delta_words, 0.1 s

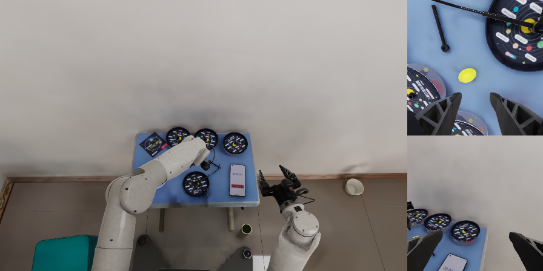R 280 952 388, -24 27 93, 97 -1 26, 82. L -23 1121 516, -3 96 28, -68 18 -71, 36. Camera 1197, 2 87 50, 100 -2 0

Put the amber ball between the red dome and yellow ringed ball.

L left 31 down 3 near 18 tipnear 4 ccw 7 tipright 3 open 1
